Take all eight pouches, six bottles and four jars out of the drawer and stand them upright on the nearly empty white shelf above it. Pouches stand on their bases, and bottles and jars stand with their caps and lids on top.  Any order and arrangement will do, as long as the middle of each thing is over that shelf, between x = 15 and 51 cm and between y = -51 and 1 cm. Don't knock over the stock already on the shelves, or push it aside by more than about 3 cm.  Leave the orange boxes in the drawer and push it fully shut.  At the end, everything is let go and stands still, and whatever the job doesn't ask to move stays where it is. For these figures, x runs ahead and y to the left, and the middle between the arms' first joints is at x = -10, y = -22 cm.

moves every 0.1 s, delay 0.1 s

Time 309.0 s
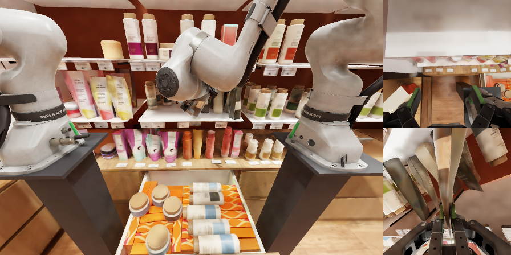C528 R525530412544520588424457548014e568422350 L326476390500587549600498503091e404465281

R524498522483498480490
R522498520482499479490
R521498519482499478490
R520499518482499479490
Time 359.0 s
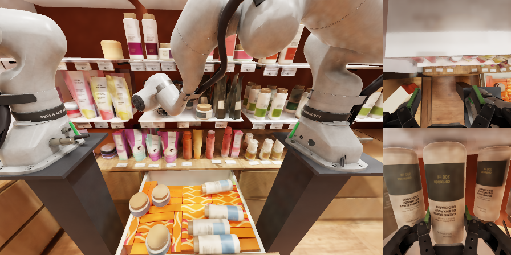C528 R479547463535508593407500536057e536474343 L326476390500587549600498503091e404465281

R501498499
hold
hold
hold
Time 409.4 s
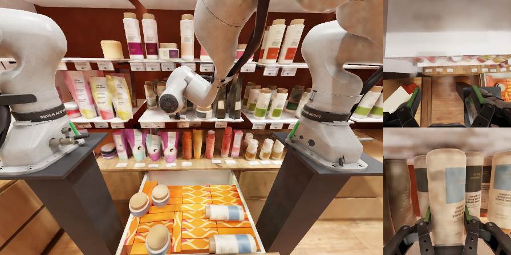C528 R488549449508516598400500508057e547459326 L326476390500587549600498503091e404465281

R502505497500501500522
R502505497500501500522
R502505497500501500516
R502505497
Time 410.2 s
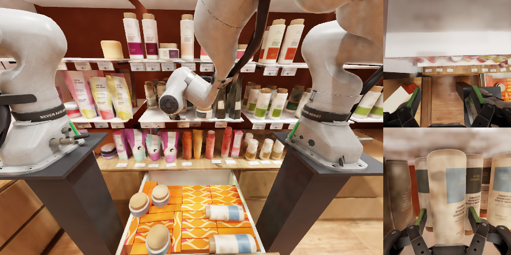C528 R488550448508515598400500508078e547459325 L326476390500587549600498503091e404465281

R501502500
hold
hold
R499496486
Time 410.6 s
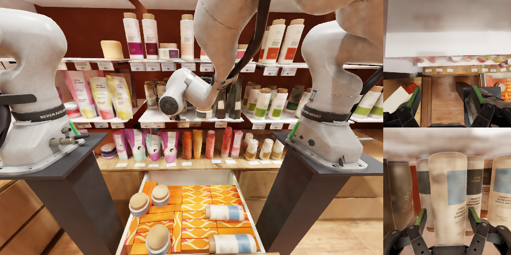C528 R488550448509515598400500509078e547460325 L326476390500587549600498503091e404465281

R498491472
R498489468
R498489459
R500491454
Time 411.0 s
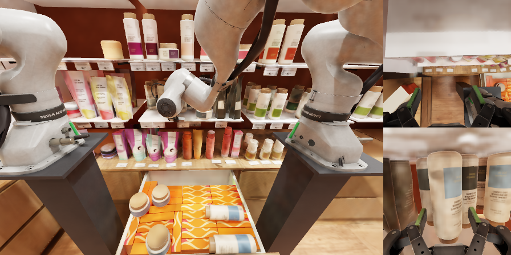C528 R486549441508513599400498508078e549460321 L326476390500587549600498503091e404465281

R502492453496501498500
R503494451496501498500
R503494450495501497500
R503495449495501497500
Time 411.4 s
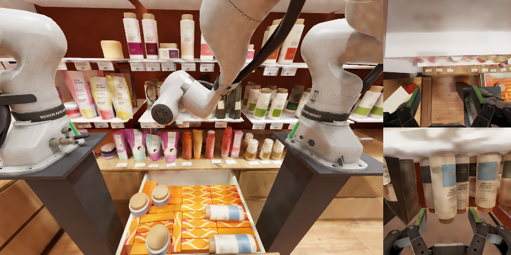C528 R485548428508511599400497508078e552458316 L326476390500587549600498503091e404465281

R503495461495501497500
R503497461494500497508
R503499460494500496508
R504500454493499496508
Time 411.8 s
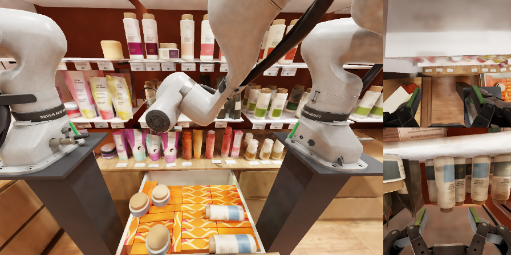C528 R485548416507512599400498508085e556456312 L326476390500587549600498503091e404465281

R503499462494499496500
R507506463490496493500
R512513465487493489500
R515515471486493489500
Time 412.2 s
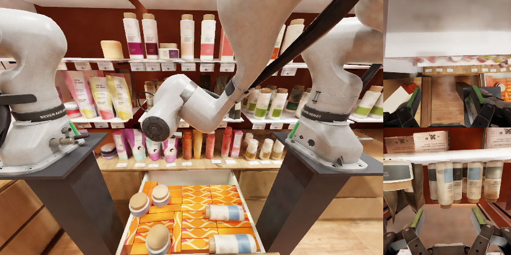C528 R484551404505516599400502504086e559454310 L326476390500587549600498503091e404465281

R520521474483490487500
R522525476481487485500
R524529477479485483500e514454524
R526530476478483482500e513454528
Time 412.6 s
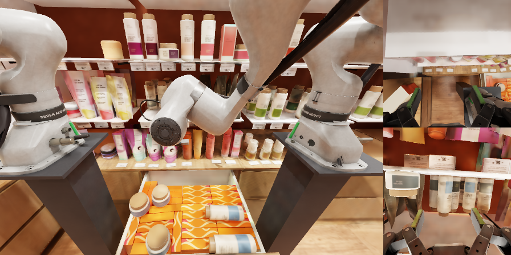C528 R488560398498528596401514494086e562450311 L326476390500587549600498503091e404465281

R527531474477483481500
R526531473476483481500
R526531473476483481500
R526531472477482481500
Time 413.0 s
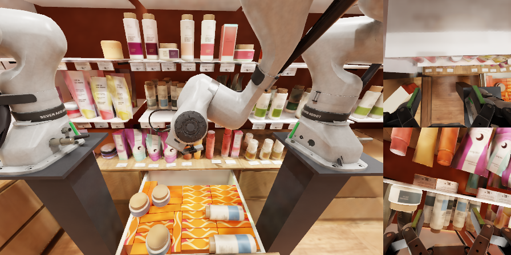C528 R494571391490546589407527476086e563444314 L326476390500587549600498503091e404465281

R527532471477482482500
R528533470478482482500
R528533469478482482500
R528532468478482482500
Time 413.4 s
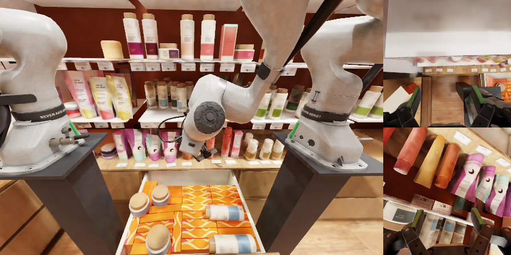C528 R500583385487563577417535457086e562441318 L326476390500587549600498503091e404465281

R521520475483486487500
R521519475483486487500
R522521472483485486500
R519516475485487488500
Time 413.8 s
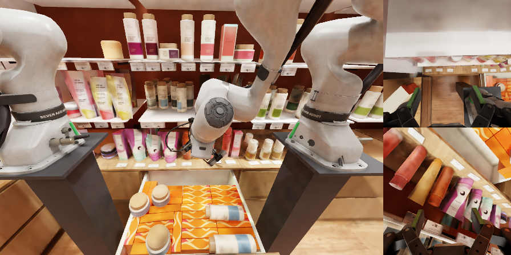C528 R505592379487575565427538442086e559441322 L326476390500587549600498503091e404465281

R521520474484487488500
R522523472483486487500
R520520475485487489500
R522524475485486488500
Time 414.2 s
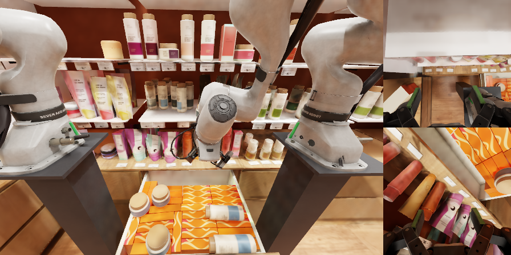C528 R510599373490584554437536431086e556442326 L326476390500587549600498503091e404465281

R524529474484485487500
R521526476486487489500
R522529475485486488500
R521531473485485488500
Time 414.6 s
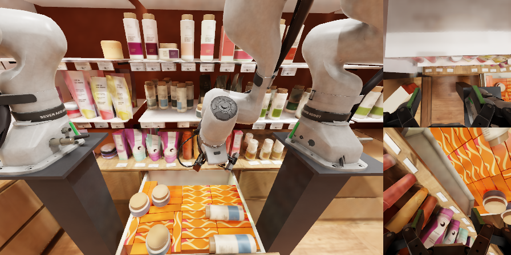C528 R516607368495590543448534422086e552445330 L326476390500587549600498503091e404465281

R517527473486486490500
R517529472485486490500
R517531471484485489500
R516529472485486490500
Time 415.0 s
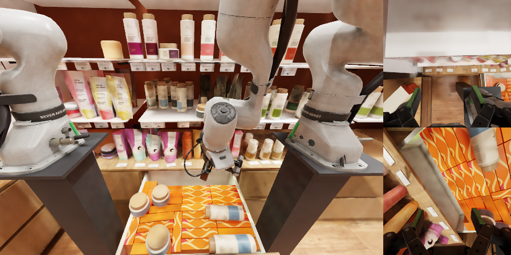C528 R522616362501595532460530413086e547451336 L326476390500587549600498503091e404465281

R517531471484486490500
R517531470483486490500
R517530469484487491500
R517531468484487490500
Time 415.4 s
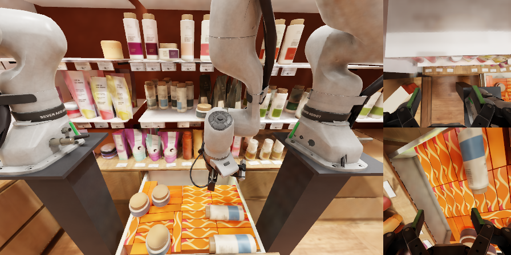C528 R528626356509597521473522406086e541457345 L326476390500587549600498503091e404465281

R517531468484487491500
R515529470485488491500
R510521477488491494500
R507517480490492495500
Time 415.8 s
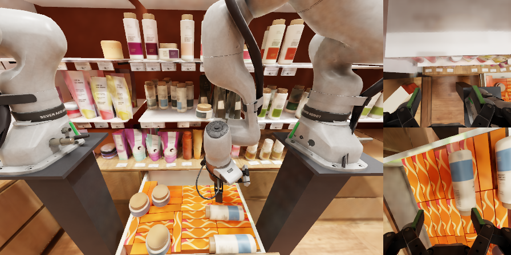C528 R534636349517598509484512402086e537465356 L326476390500587549600498503091e404465281

R505513481492492496500
R505510482493492497500
R504508482493493497500
R503506485494494498500
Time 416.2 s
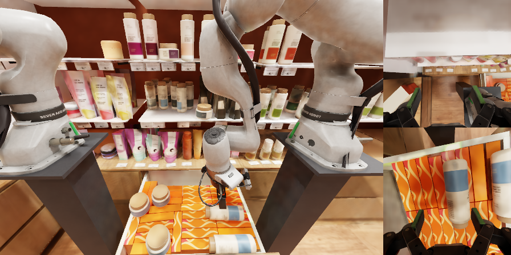C528 R537641345521598505489507401086e536471363 L326476390500587549600498503091e404465281

R501504487494495498500
R500503488494495498500
R500502488494495498500
R500502488494495498500
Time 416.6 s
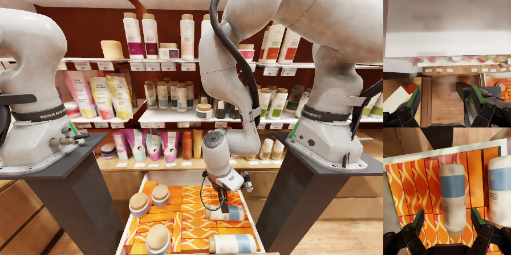C528 R539643343523597502492504400086e535474366 L326476390500587549600498503091e404465281

R500500489495496499500
R498498491496497500500
R497496492497497500500
R496495493497497501500
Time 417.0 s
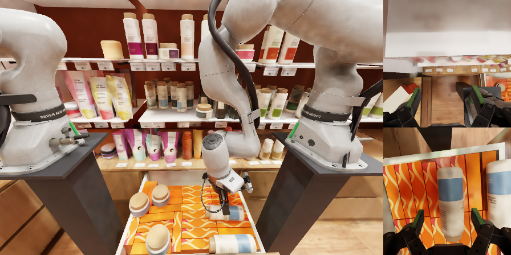C528 R540645343525597501493503400086e535476368 L326476390500587549600498503091e404465281

R496494493497497501500
R496494493497497501500
R496494494497498501500
R497494496
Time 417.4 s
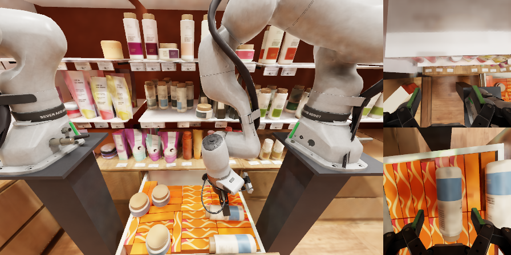C528 R539645341525597500495501400086e535476368 L326476390500587549600498503091e404465281

R498495499
R499495500
R499496500
R500496500
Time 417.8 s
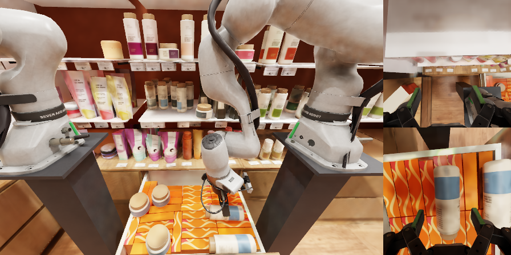C528 R538644341524597498495500400086e535476369 L326476390500587549600498503091e404465281

R501496500
R501496501
R501496501
R502497501
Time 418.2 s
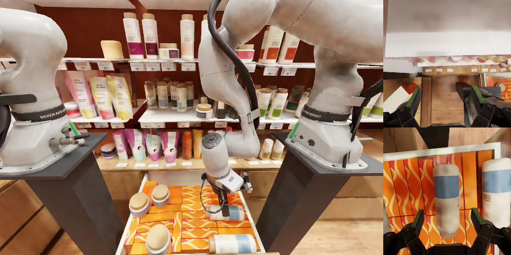C528 R538644341524597498495499400086e535476369 L326476390500587549600498503091e404465281

R502498501
R502499501
hold
hold
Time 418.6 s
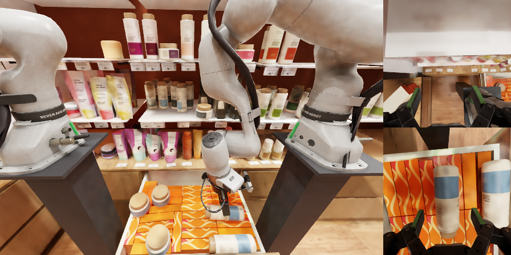C528 R538643341524597498495499400086e535475369 L326476390500587549600498503091e404465281

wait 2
R499511501
R498521501
R498521500
R497529499
R497534497
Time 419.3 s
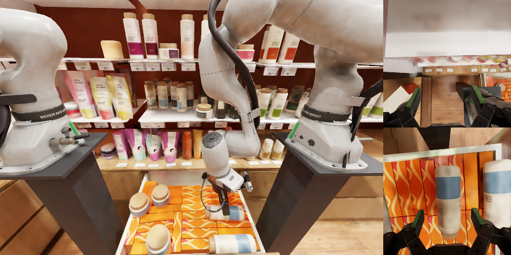C528 R538644342524597499495500400086e535477369 L326476390500587549600498503091e404465281

R497537497
R498533497
R498532497
R497529497
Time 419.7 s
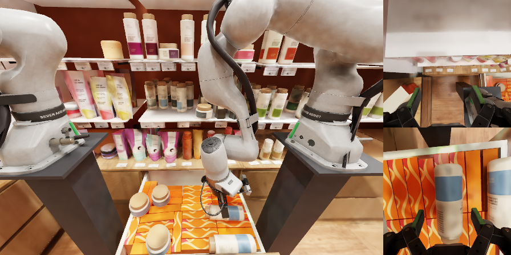C528 R538649342524597499495500400086e535481369 L326476390500587549600498503091e404465281

R497527497
R497527497
R498526497
R498527497
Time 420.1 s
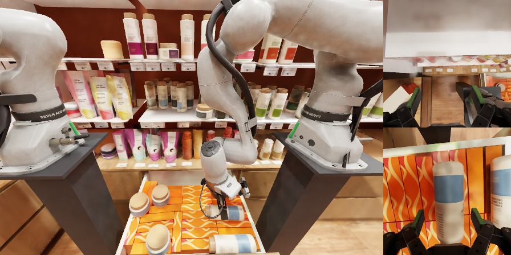C528 R538653342524597499495500400086e534484369 L326476390500587549600498503091e404465281

R498525497
R498522497
R499519497
R499517497
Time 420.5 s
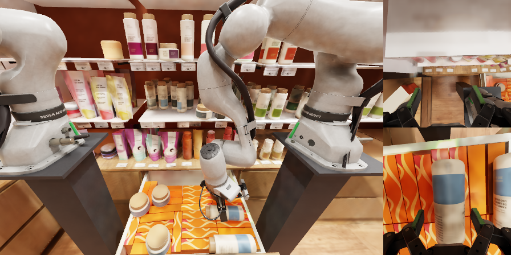C528 R538655342524597499495500400086e534487368 L326476390500587549600498503091e404465281

R499516497
R500514497
R500511497
R500506498
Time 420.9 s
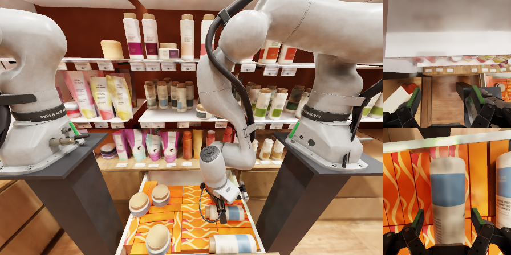C528 R538658341524597499496500400086e534490368 L326476390500587549600498503091e404465281

R499502499
R499498501
R499496501
R500496501
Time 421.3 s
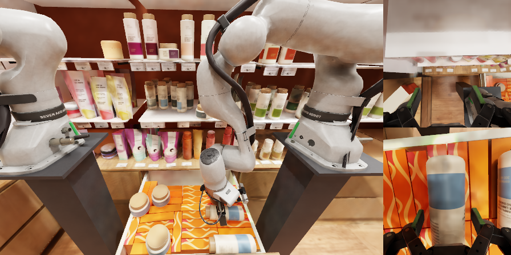C528 R537660341524597498495500400086e534492368 L326476390500587549600498503091e404465281

R500496501
R500496501
R500496501
R500496501
R500496501
R500496501
R501496501
R501496501
R502497501
R503497500
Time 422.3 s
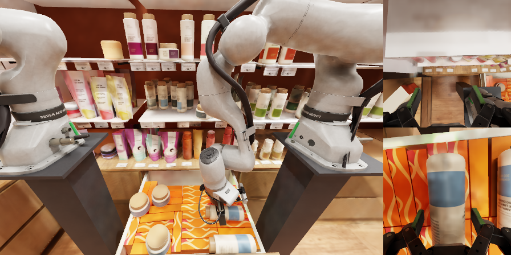C528 R537659341523597498496500400086e534491368 L326476390500587549600498503091e404465281

R503498500
R502499501
hold
hold
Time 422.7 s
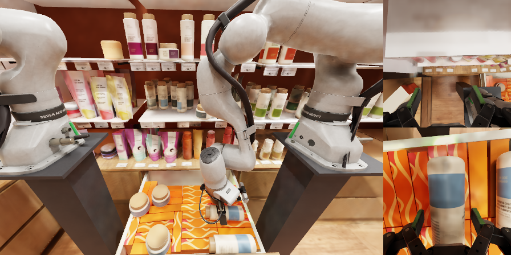C528 R538659341524597498496500400086e534491368 L326476390500587549600498503091e404465281

R500501500501500499460
R500501500501500499460
R500501500501500500460
R499501499500500500460
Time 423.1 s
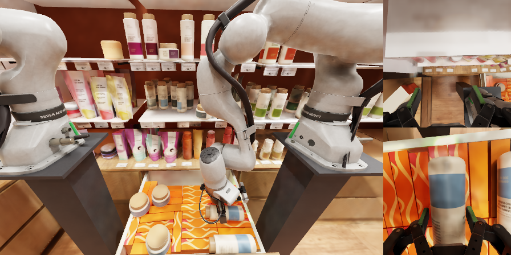C528 R538659341524597499495500400058e534491368 L326476390500587549600498503091e404465281

R499501499500500500460
R499501499500500500460
R499501499500500500460
hold
